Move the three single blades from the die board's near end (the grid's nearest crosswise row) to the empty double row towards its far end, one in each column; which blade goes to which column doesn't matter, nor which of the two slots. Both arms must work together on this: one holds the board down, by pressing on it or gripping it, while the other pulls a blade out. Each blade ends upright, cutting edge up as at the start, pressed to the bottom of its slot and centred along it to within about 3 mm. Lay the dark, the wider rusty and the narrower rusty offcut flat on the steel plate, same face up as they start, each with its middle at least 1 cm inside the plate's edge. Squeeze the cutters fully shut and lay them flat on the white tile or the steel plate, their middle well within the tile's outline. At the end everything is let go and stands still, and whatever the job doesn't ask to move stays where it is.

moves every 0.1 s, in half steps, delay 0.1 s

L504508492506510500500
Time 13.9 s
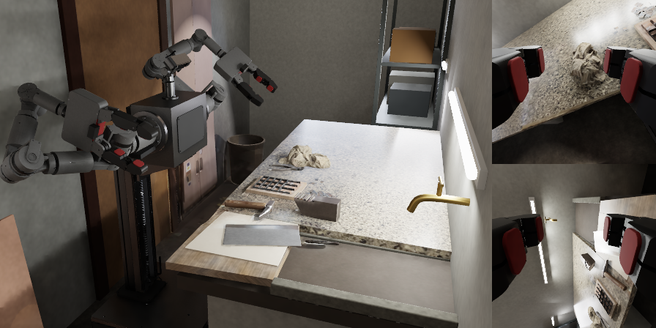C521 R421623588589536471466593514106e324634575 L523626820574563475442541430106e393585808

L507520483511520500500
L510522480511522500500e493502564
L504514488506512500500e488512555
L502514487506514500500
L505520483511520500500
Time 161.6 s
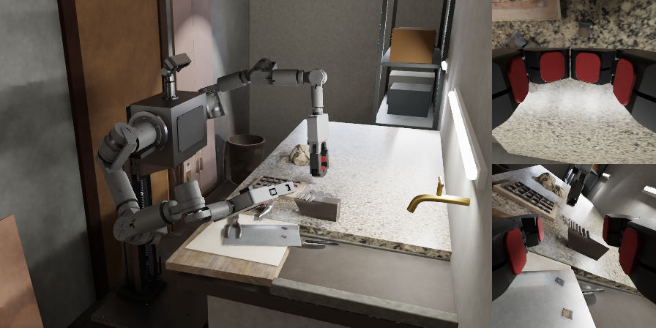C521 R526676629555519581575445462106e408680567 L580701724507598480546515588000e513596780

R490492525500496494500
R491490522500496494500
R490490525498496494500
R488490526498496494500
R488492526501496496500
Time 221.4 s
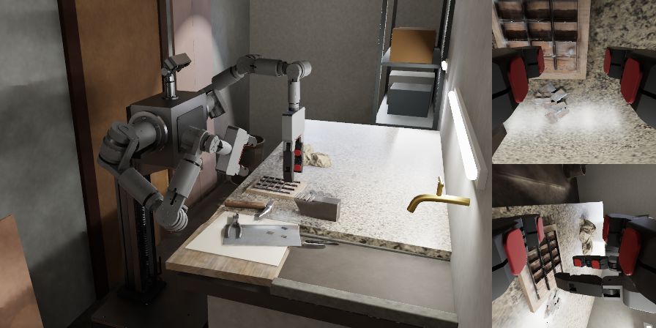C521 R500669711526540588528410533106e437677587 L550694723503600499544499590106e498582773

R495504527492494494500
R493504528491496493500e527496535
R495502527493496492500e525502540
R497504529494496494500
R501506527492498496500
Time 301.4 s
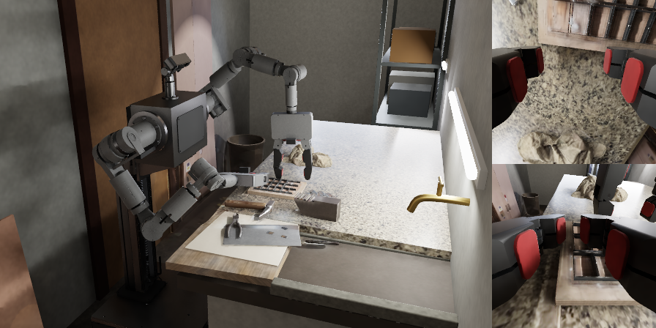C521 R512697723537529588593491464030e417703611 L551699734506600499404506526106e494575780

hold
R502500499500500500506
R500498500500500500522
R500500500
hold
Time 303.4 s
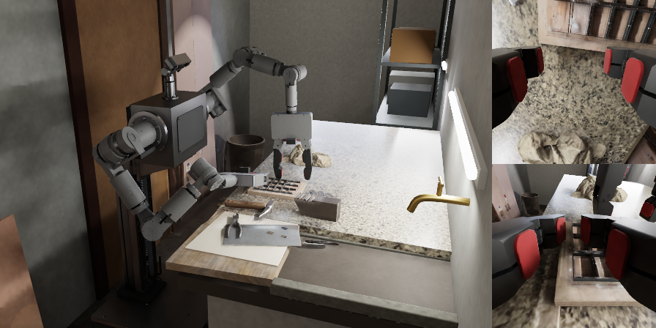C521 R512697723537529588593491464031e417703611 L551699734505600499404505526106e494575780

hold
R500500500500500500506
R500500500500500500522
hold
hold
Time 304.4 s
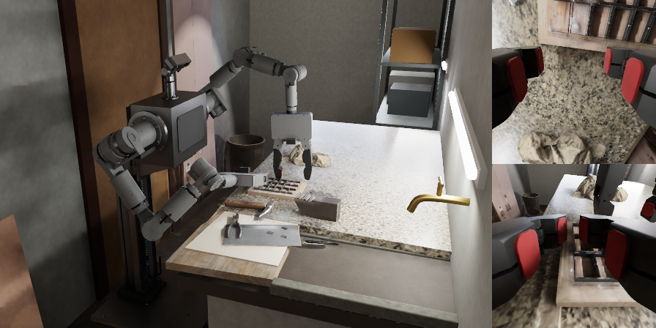C521 R512697723537530588593491464020e417703611 L551699734505600499404505526106e494575780

R500500500500500500510
R500500500500500500512
hold
hold
R500500500500500500509
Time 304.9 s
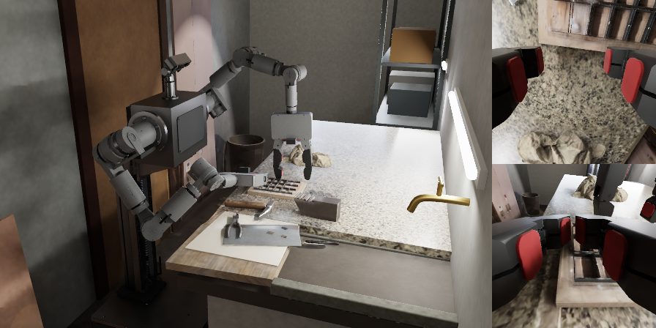C521 R512697723537530588593491464014e417703611 L551699734505600499404505526106e494575780

R500500500500500500515
hold
hold
R500500500500500500506
R500500500500500500515
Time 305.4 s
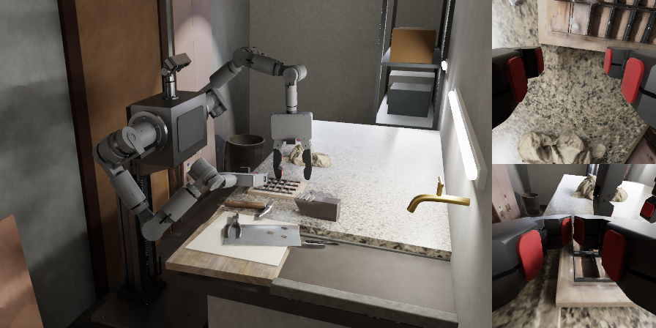C521 R512697723537529588593491464021e417703611 L551699734505600499404505526106e494575780

hold
hold
hold
R500500500500500500522
hold
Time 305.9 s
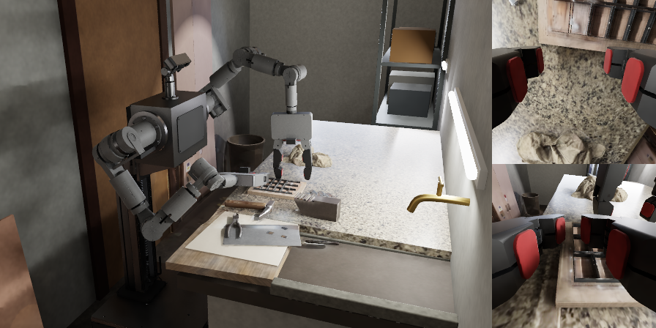C521 R512697723537529588593491464031e417703611 L551699734505600499403505526106e494575780

hold
R500500500500500500508
R500500500500500500515
R500500500500500500495
hold
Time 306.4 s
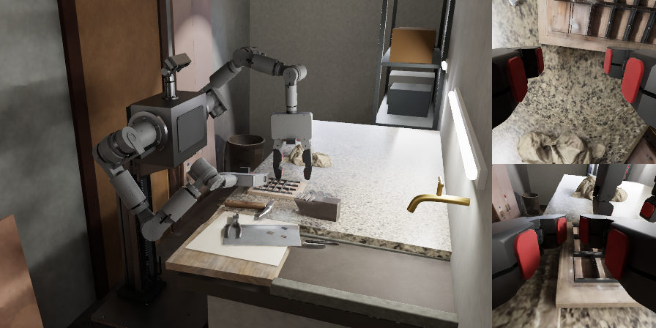C521 R512697723537529588593491464019e417703611 L551699734505600499403505525106e494575780

R500500500500500500514
R500500500500500500511
hold
R500500500500500500506
R500500500500500500515
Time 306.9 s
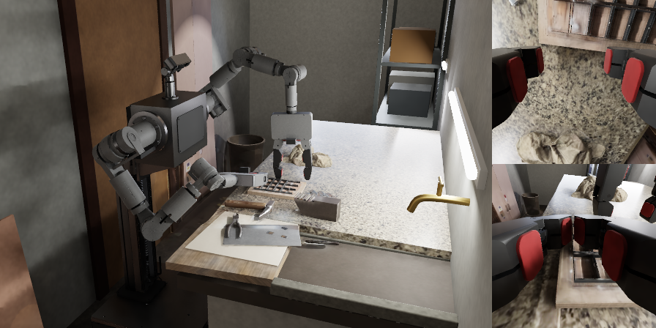C521 R512697723537529588593491464021e417703611 L551699734505600499403505525106e494575780

hold
hold
R500500500500500500506
R500500500500500500522
hold
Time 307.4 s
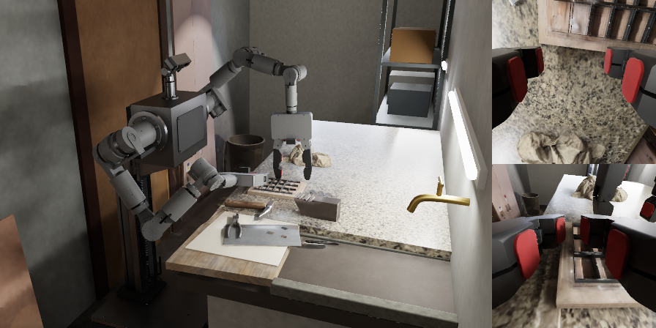C521 R512697723537529588593491464031e417703611 L551699734505600499403505525106e494575780

hold
R500500500500500500506
R500500500500500500522
hold
hold
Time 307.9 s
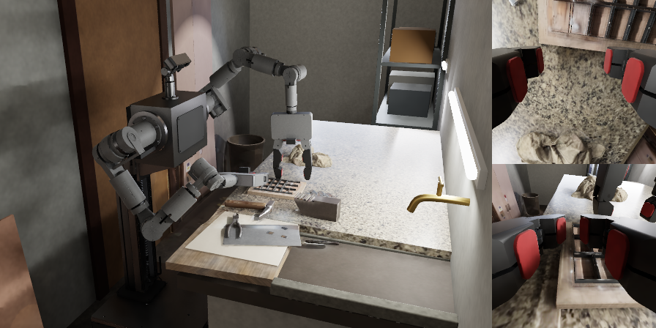C521 R512697723537529588593491464024e417703611 L551699734505600499403505525106e494575780

R500500500500500500506
R500500500500500500522
hold
hold
R500492500500500500540
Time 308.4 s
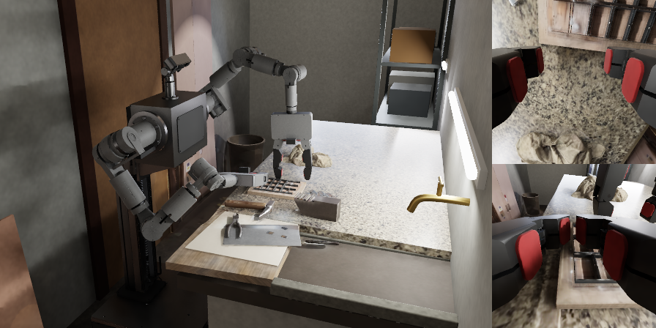C521 R512697723537529588593491464015e417703611 L551699734505600499403505525106e494575780

R500484500500500500540
R501490497500498500540
R501496496500496500540
R499498496499496503529
R499498496498498501517
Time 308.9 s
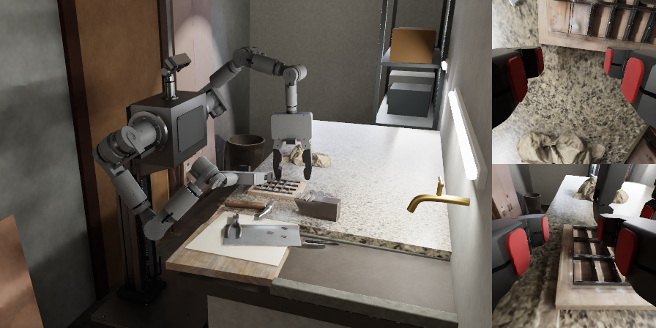C521 R512695723535530589594491466100e419701610 L551699734505600499403505525106e494575780

R500498494500498500510
R500498494
R499498496500498500500
R498500501
hold
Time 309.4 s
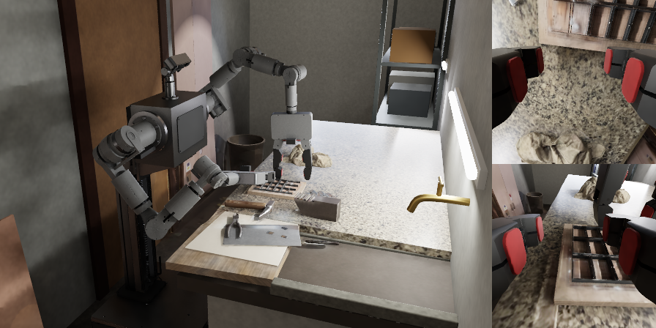C521 R512695722534530589594491467106e421700609 L551699734505600499403505525106e494575780

hold
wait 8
R499506496500498500500
R497510492
R498508494
R500506500
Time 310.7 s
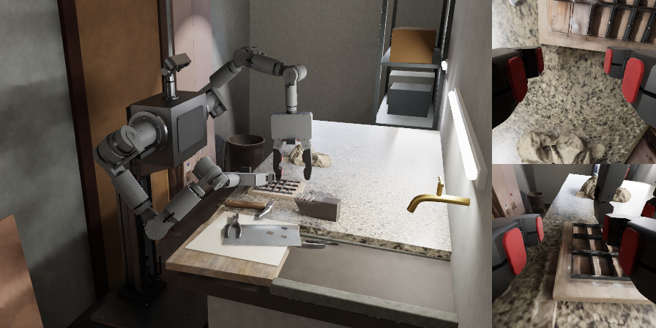C521 R512696721533530589594491468106e421700608 L551699734505600499403505525106e494575780

hold
hold
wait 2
R500500500500498500460
R500500500500498500460
R500500500500500500460
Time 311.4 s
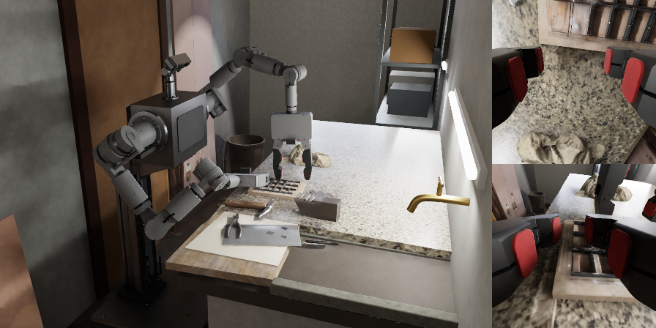C521 R512697721532531590595491469060e421700608 L551699734505600499403505525106e494575780

R501500502500500500460
R500500500
R500500500
R498502501500500500509
R500502500500500500513
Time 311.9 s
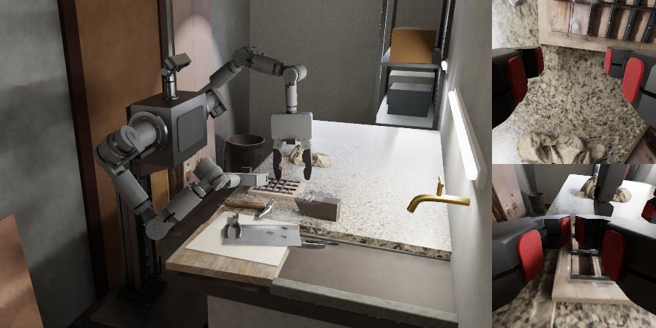C521 R512696721532530590595491469024e421700608 L551699734505600499403505525106e494575780

hold
hold
R500500500500500500512
R500500500500500500507
hold
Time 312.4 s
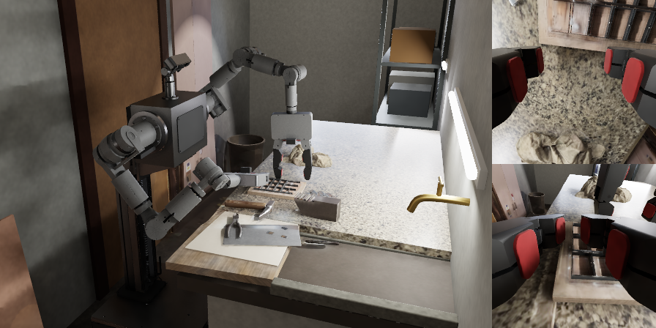C521 R512696721532530590595491469029e421700608 L551699734505600499403505525106e494575780

hold
R500500500500500500514
R500500500500500500509
hold
hold
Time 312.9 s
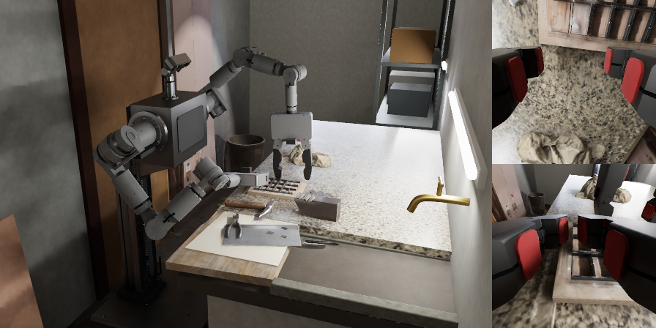C521 R512696721533530590595491469016e421700608 L551699734505600499403505525106e494575780

R500500500500500500516
hold
hold
R500500500500500500506
R500500500500500500520
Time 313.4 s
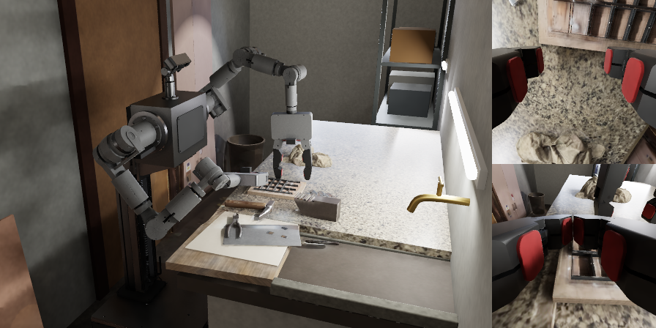C521 R512696721533530590595491469021e421700608 L551699734505600499403505525106e494575780

hold
hold
R500500500500500500509
R500500500500500500512
hold
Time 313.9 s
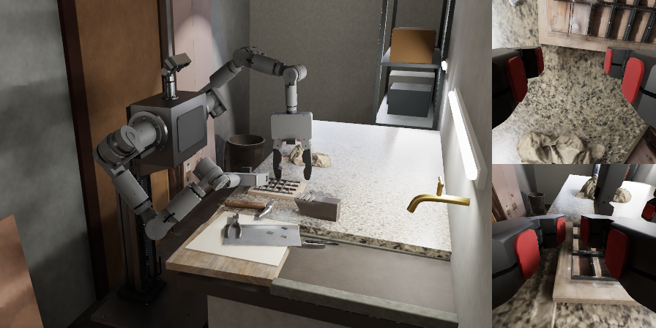C521 R512696721533530590595491469028e421700608 L551699734505600499403505525106e494575780

hold
R500500500500500500512
R500500500500500500511
hold
R500500500500500500505
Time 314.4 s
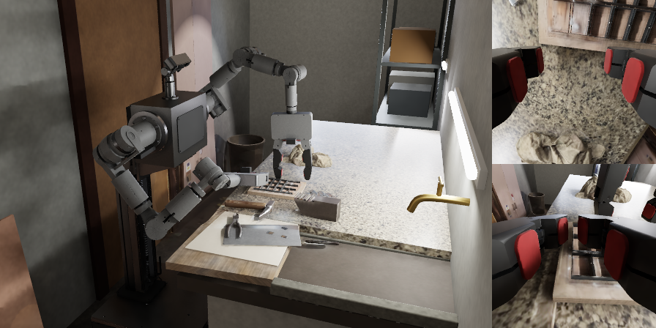C521 R512696721532530590595491469016e421700608 L551699734505600499403505525106e494575780

R500500500500500500523
hold
hold
R500500500500500500511
R500500500500500500508
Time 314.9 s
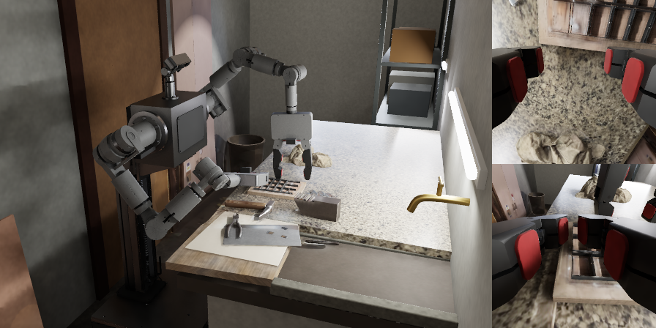C521 R512696721532530590595491469027e421700608 L551699734505600499403505525106e494575780

hold
hold
R500500500500500500514
hold
hold
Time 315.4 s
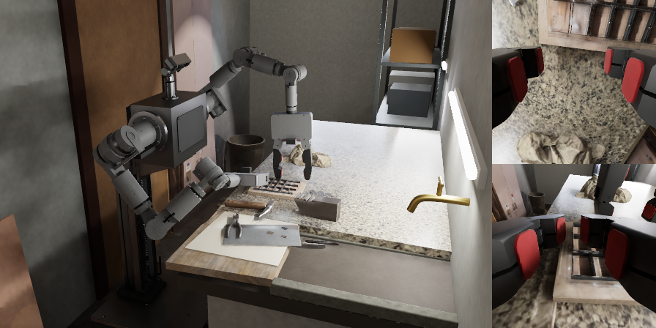C521 R512696721532530590595491469024e421700608 L551699734505600499403505525106e494575780

R500500500500500500506
R500500500500500500515
R500500500500500500510
hold
R500500500500500500505
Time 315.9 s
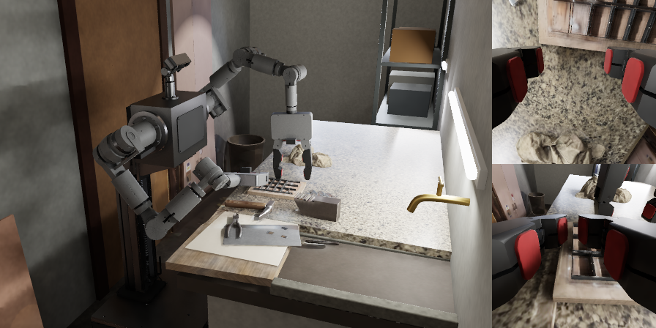C521 R512696721532530590595491469018e421700608 L551699734505600499403505525106e494575780

R500500500500500500515
hold
hold
R500500500500500500508
R500500500500500500513
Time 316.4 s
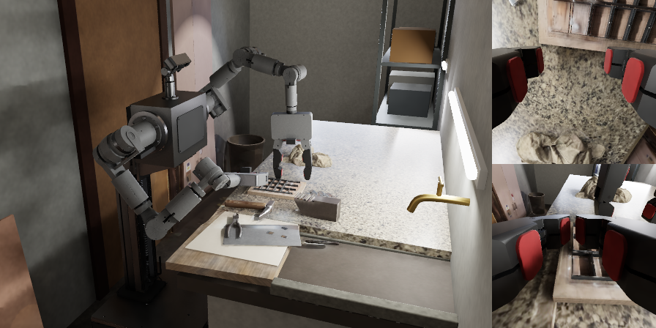C521 R512696721532530590595491469025e421700608 L551699734505600499403505525106e494575780

R500500500500500500495
hold
R502500499500500500513
R500500500500500500510
hold
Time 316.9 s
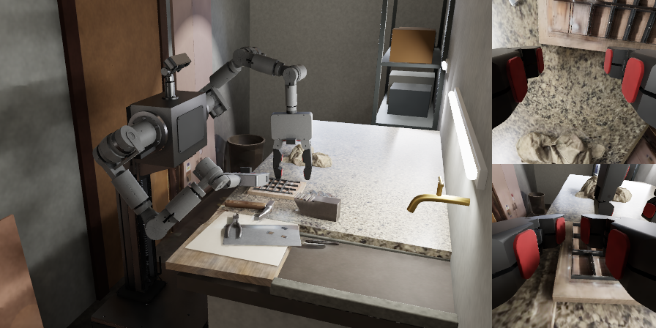C521 R512696721532530590595492469028e421700608 L551699734505600499403505525106e494575780

hold
R502498499500500500516
hold
hold
R500500500500500500507
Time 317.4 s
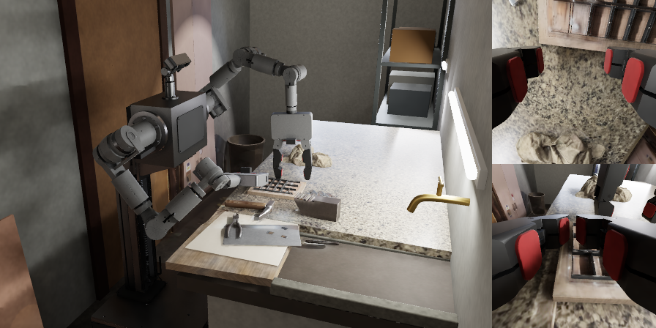C521 R512696721532530590595492469010e421700608 L551699734505600499403505525106e494575780

R500500500500500500520
hold
hold
R500500500500500500507
R500500500500500500520
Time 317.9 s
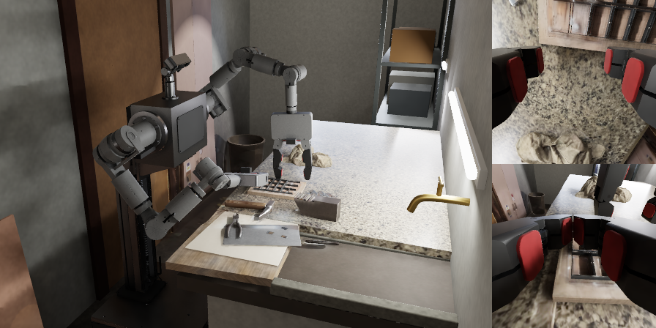C521 R512696721532530590595492469021e421700608 L551699734505600499403505525106e494575780

R497506499500500500491
R497512497
R499506498500500500508
R500502500500500500518
R503500509500500500474
